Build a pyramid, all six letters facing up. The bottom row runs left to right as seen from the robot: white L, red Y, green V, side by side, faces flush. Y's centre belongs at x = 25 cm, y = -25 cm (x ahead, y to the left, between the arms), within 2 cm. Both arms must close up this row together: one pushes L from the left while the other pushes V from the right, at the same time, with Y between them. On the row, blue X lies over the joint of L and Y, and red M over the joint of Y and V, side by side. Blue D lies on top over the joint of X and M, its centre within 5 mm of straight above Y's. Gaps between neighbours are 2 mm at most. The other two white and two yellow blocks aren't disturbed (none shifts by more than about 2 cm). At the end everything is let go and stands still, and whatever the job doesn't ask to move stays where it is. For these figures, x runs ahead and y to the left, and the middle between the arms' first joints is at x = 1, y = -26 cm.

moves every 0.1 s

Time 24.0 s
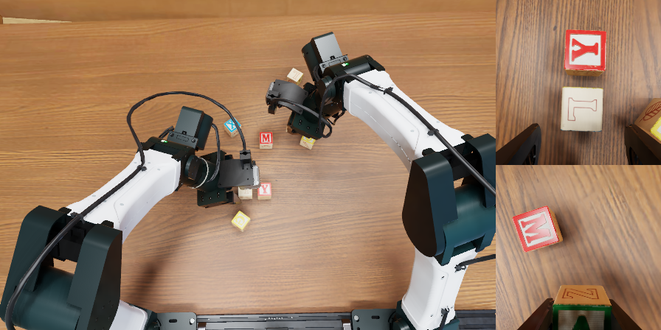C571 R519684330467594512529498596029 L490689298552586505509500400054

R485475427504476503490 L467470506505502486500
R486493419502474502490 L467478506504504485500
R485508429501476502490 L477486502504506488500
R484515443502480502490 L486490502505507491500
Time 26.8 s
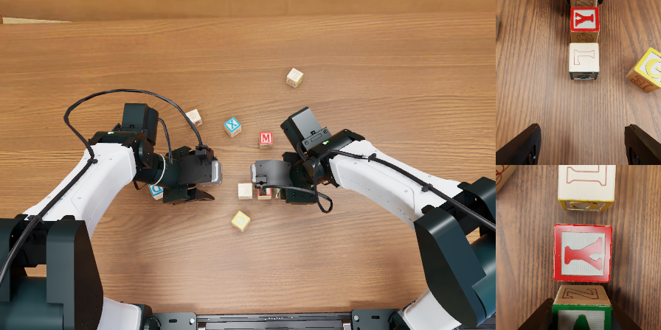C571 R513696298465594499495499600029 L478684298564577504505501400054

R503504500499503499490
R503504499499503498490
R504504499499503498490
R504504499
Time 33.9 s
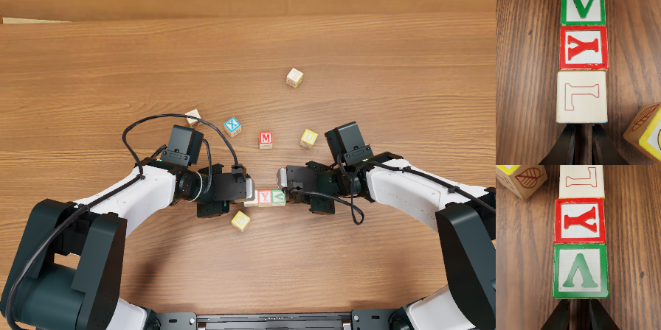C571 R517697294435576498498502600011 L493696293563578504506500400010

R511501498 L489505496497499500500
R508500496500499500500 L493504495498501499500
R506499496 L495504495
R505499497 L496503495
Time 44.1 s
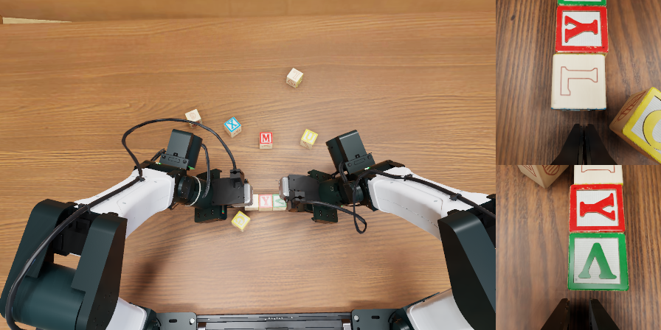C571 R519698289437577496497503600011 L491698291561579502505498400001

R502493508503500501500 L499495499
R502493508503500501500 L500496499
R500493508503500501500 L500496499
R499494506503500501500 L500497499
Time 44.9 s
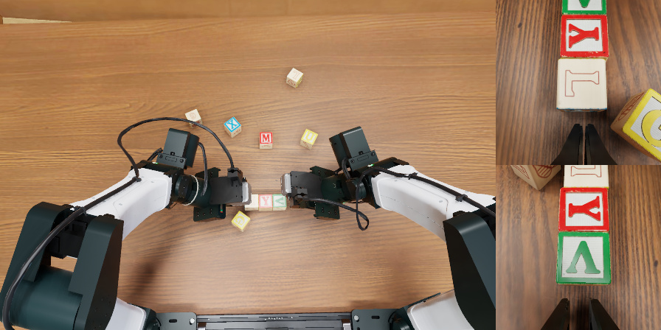C571 R519697291436577498497501600011 L491696291564577502505499400001

L499501498
L499502498
L499502498
L499501499
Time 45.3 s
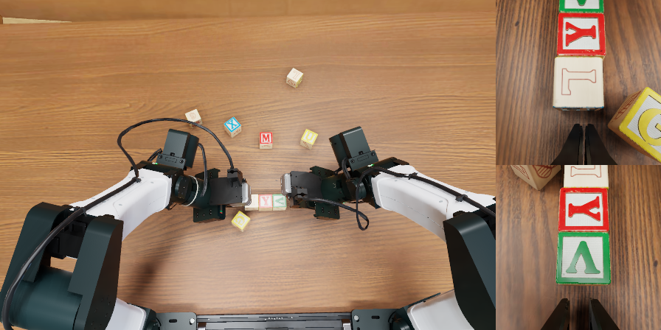C571 R519697291436577498497501600011 L491696291563577502505498400001

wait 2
R503490502502500501500 L496490502503500500500
R507480505504500502500 L492479505505499500500
R513471513503505500500 L487470513504495501500
R517469519502509499500 L485467520503492502500
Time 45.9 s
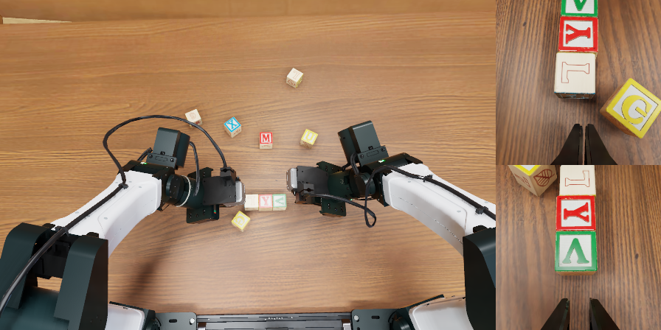C571 R522690293436577501501499600011 L488691290563578503508498400001

R513478537499519495540 L493470543501485504500
R510488551496528491540 L501472561499478507500
R505496557494534490539 L506477575497469509540
R504504556491536489520 L506485579494462511540
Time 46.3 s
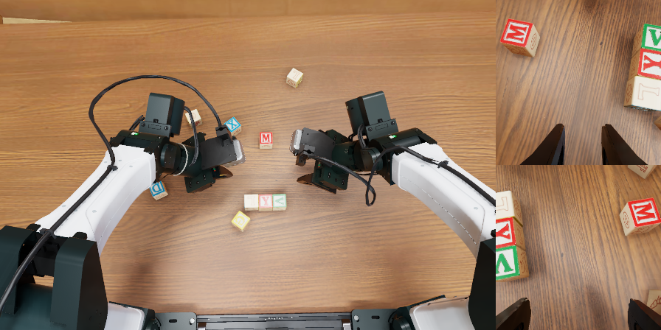C571 R524681310443580517525497597064 L487680308557580517529500404032

R505509549491533490510 L509493577493462511533
R504510543493528491500 L508495578494462510515
R507512531494521493500 L505507564496470508507
R510513523495516495500 L502518549497477507500
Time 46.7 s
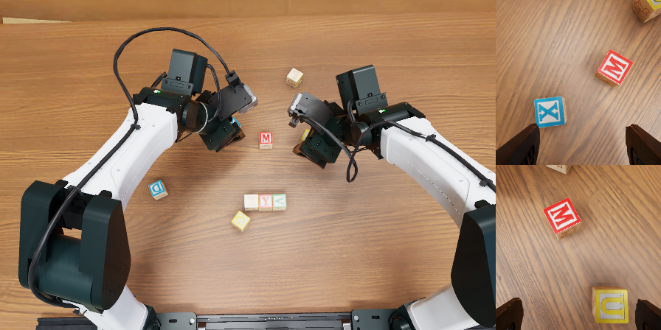C571 R525681324454584528548498588069 L489678330544585529557499418056

R508513512495510496500 L497524531497485505500
R506513506496506497500 L495523522499490504500
R504512502497504498500 L497514515501494503500
R503512501497503498500 L498508512501495502500
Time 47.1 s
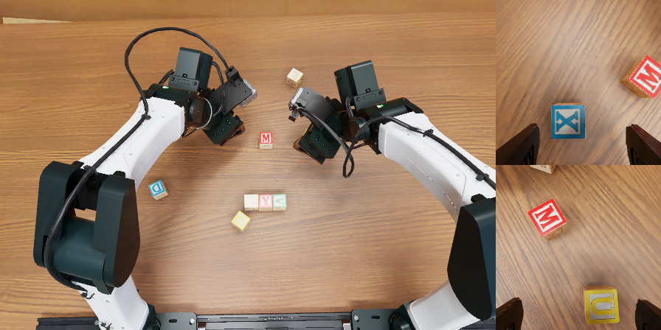C571 R525681326456585529552498585069 L488683334540586531563499423056

R503512500497503498500 L498508509500496502500
R503512500497502498500 L499508508500497503500
R502510500498502498500 L499508508500498503500
R501506500 L499508508500498503500
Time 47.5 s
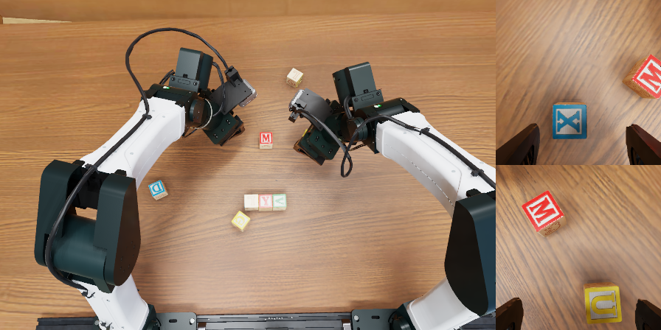C571 R526683326458586527554499584069 L488685335539587531564499423056

R500503501 L499505508501498502500
L500499507
L501497505
L501498502
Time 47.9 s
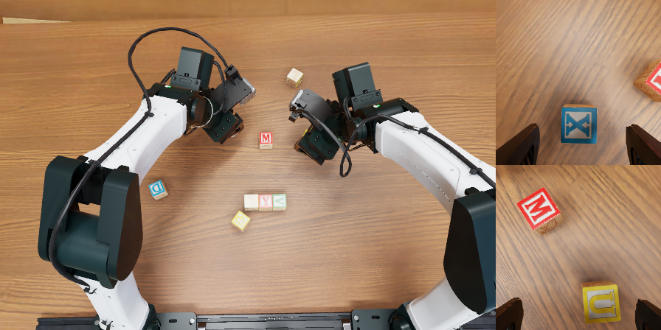C571 R526684326459587528554499584069 L487685337537587533566501425056

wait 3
L501508497498501500500
L501515495
L501522496
L500528495497501500500
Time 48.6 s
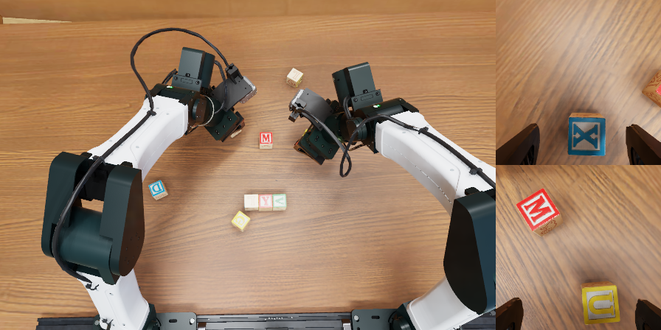C571 R526684326459587528554499584069 L488687339537586535566502425056

L499532491495501500500
L499532490495501501500
L500525492496501500500
L501518493498501500500
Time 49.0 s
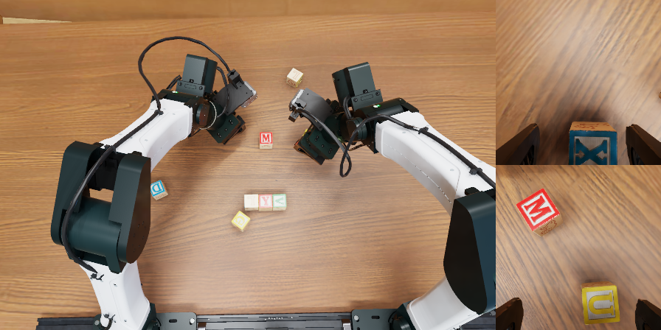C571 R526684326459587528554499584069 L488693340537586535566502425056

L501514491
L500512489496501500500
L500512488496501501500
L500512488496501501500
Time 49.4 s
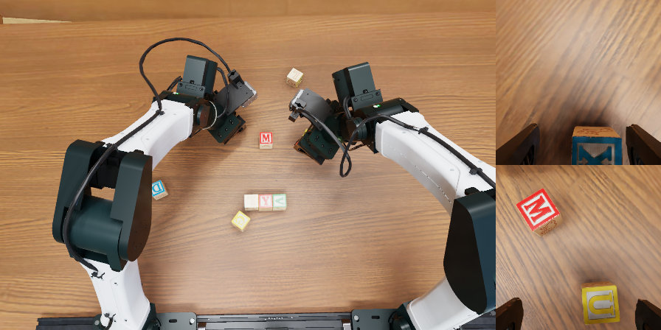C571 R526684326459587528554499584069 L488694341537586536566503425056

L500511488496501501500
L500511488496501501500
L500509490497501500500
L500506493
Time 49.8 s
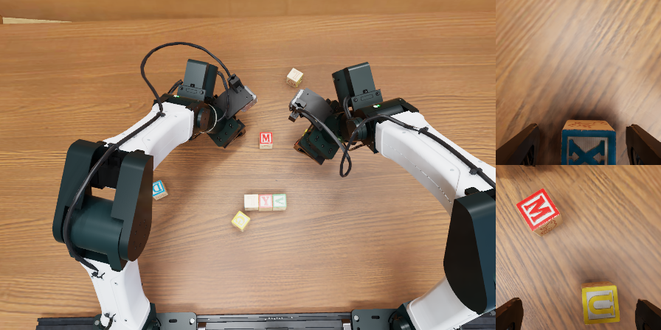C571 R526684326459587528554499584069 L488696338537587533566501425056

L501503496
L501500498
hold
hold
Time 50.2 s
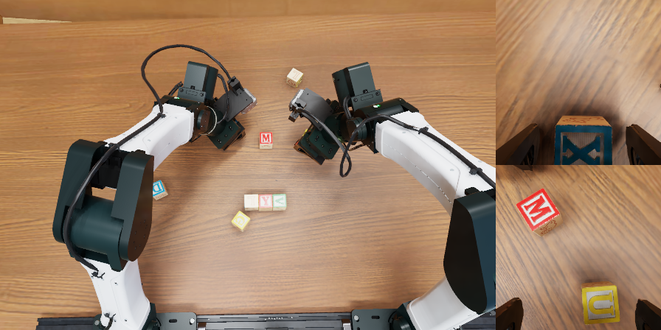C571 R526684326459587528554499584069 L488697338537587532566500425056

L501498500
L501498501
L501498501
L501498501
L501498501
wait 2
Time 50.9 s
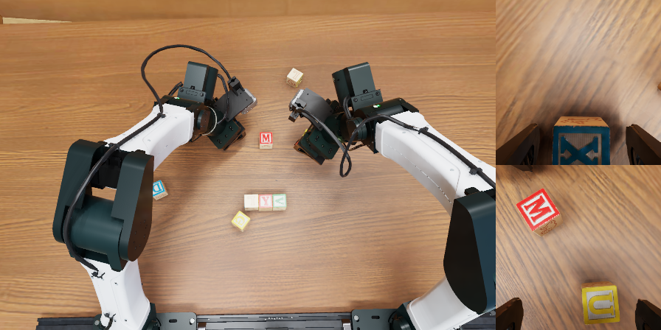C571 R526684326459587528554499584069 L488697337537587532565500424056

L500499501500500500465
L500499501500500500465
L500499501500500500484
L500498501500500500492
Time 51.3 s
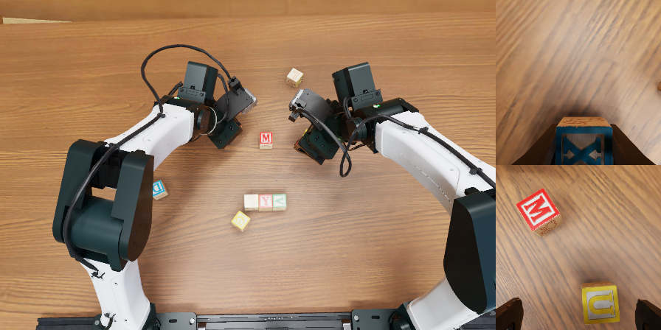C571 R526684326459587528554499584069 L488697338538587532565500424029

L501481505503500500492
L502463510506500499493
L506453497506505499490
L510444485507510499490
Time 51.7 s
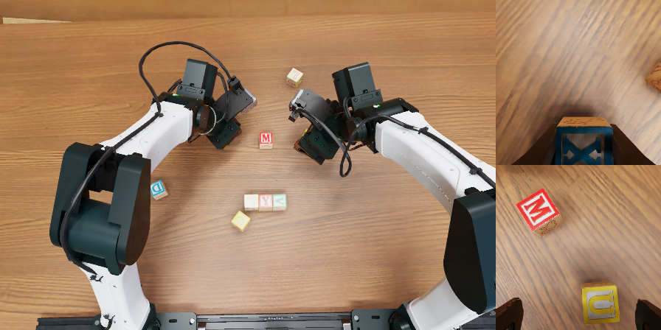C571 R526684326459587528554499584069 L488695336537588529565498424029

L516443465508520498490
L519452449507527498490
R490498498499494501500 L520469434505532499490
R479496497499489502500 L521480428504536500490
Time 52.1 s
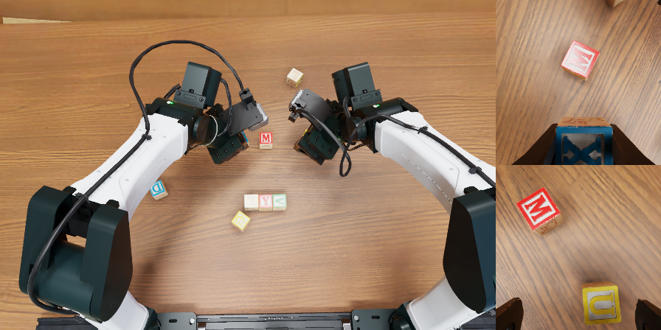C571 R526684326458587526553500585069 L494680318545587521542500409029

R468491500500479502500 L521488428503535500490
R459486502502471502500 L520492432504533499490
R454483504503463502500 L517499444504526498490
R452483504504458503500 L515505454503520498490
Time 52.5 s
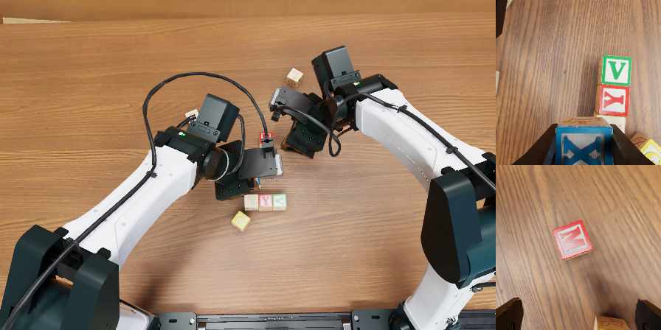C571 R515682326454588511529504595069 L501680297549587506511501401029

R456491505505463504500 L509515472500511500490
R461500505506469504500 L505522486499505501490
R476508501504480502500 L501519495
R487513500503489501500 L499518495
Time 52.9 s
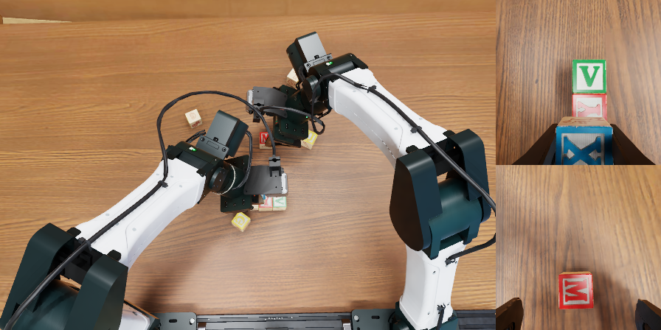C571 R506684329450587501503501600069 L503685293549587503505501400029

R494507498502494501500 L499511495
R495502497501496501500 L499506496
R496501495 L499504497
R496501495 L499504497
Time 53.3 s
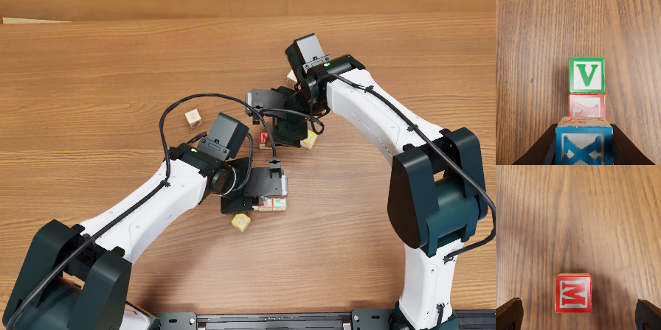C571 R506685329450587501500499600069 L504686292549587503504501400029

R496501495 L499504497
R496501495 L499504497
R496501496 L499504498
R496501496 L499503499
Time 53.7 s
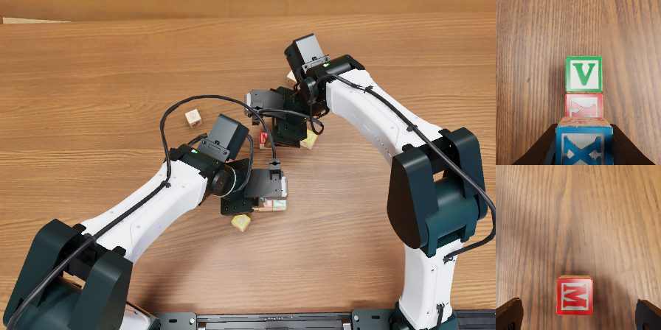C571 R505685329450586500499499600069 L503687292549587502504500400029

R498502497 L499502500
R499501498
hold
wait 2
R502510496498501499500 L500502500
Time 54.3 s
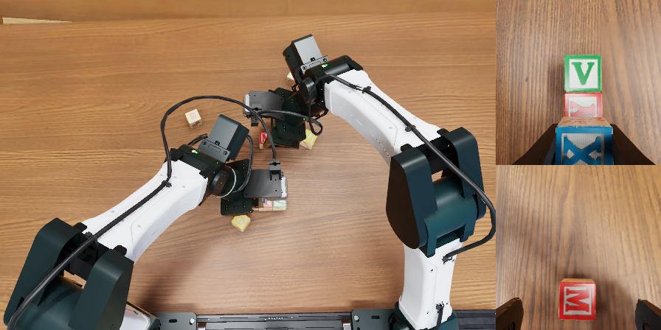C571 R505685328449586500498499600069 L503687292549587502504500400029

R504518493497501498500 L501504500
R503526492497501498500 L501505499
R501528495 L501506499
R499525498 L500504499
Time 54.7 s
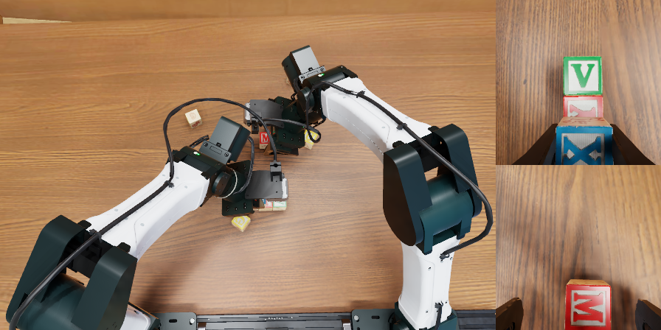C571 R505692327450587498498501600069 L504689291549587502504500400029

R499522499 L500503500
R498514503501501500500
R497508505
R499503504
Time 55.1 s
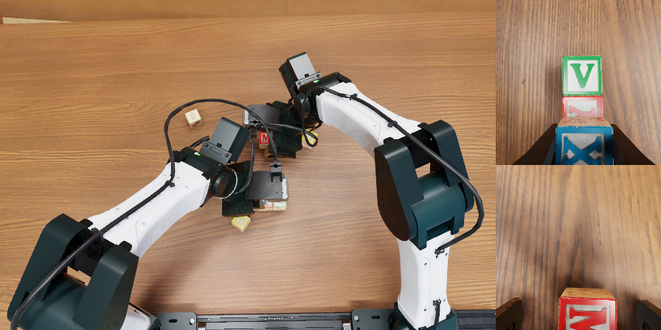C571 R504697327450587498497501600069 L504689291549587502503500400029

R499501504
R499499505
R499498505
R499497505
R499497505
R499497505
R499497505
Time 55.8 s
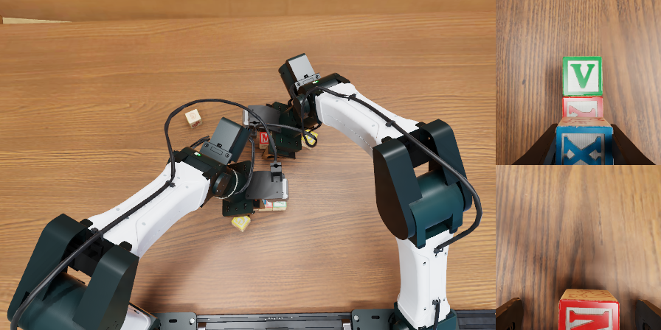C571 R504697327450587497498502600069 L504689291549587502504500400029

R499497504
R499497504
R500498503
hold
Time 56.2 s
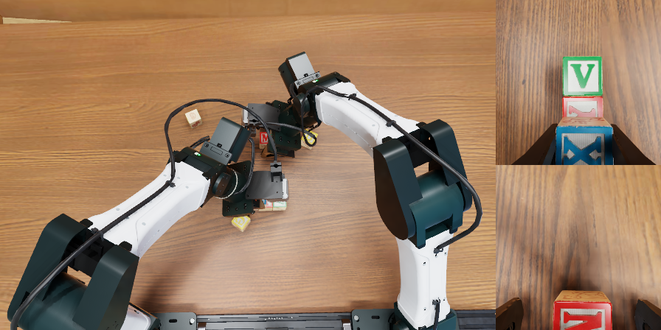C571 R504697328450587498499501600069 L504689291549587502504500400029

hold
hold
R500500501501500500460 L499501500500500500536
R500500500501500500460 L499501500500500500536
R500500499501500500472 L500499500500500499520
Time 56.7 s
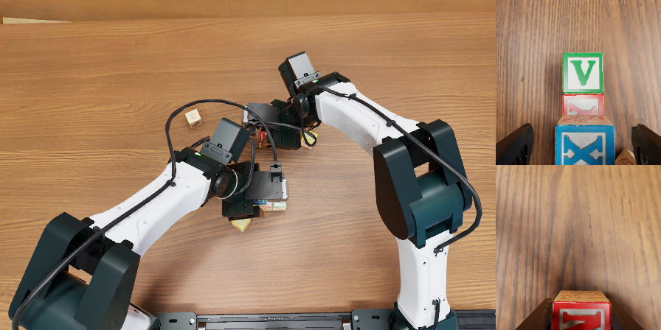C571 R504697328450587500499500600030 L504690291548588502504500400064

R501500498500500500491 L501497500
R501500498500500500492 L497482505502499496500
R501500497499500500492 L493466510505498495500
R499481502502500501492 L479463509504496495500
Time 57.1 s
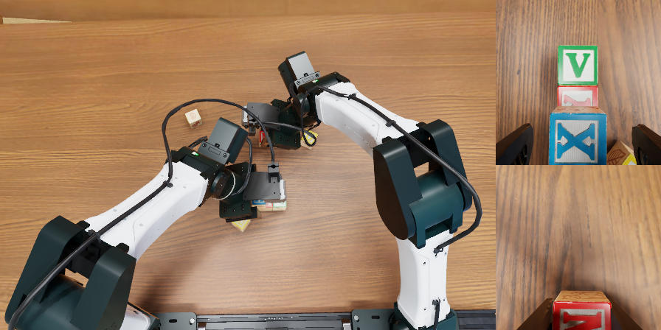C571 R504697329450587500499499600029 L501688291547588501506498400064

R497463506506500502490 L468463510505494495500
R500450495506500503490 L453468513505490495500
R504440484506500503490 L443473512505488496500
R510445462504500503490 L431479510504485497506
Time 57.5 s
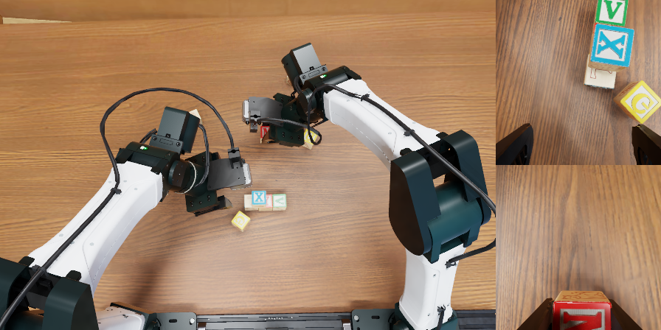C571 R505685326449586504499495600029 L483681295547588511522500403065

R516461443 L426483509504483497506
R517482434 L424486513504484498500
R516493435498500500490 L425488516504486498500
R511502445498501500490 L442500512504492498500
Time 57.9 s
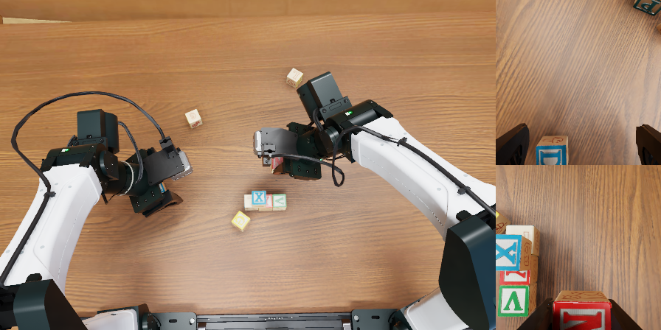C571 R510678304448586502498496600029 L456680297542589520545498411069

R507508453497501500490 L458511509504497498500
R501518468496501499490 L480515505503502498500
R498526479495502497490 L494515504503503498500
R497522488496502498490 L502509501502503497500
